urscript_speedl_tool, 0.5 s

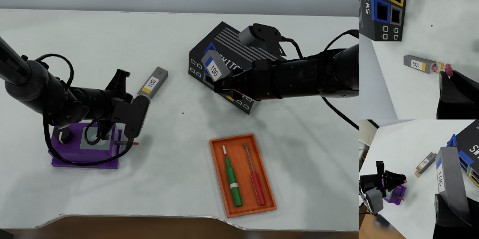R 94 539 367, -63 68 38, 78 53 34, 24. L -98 631 377, 40 79 46, -32 59 -74, 10. Camera 707, 1 88 48, 100 -1 0

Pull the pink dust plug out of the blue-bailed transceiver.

speedl(in_tool([0.065, 0.033, -0.026, -0.11, 0.17, 0.11]), a=5) # right
rq_move(255) # right
speedl(in_tool([-0.065, 0.029, 0.003, -0.31, -0.31, -0.49]), a=5) # left
rq_move(255) # left
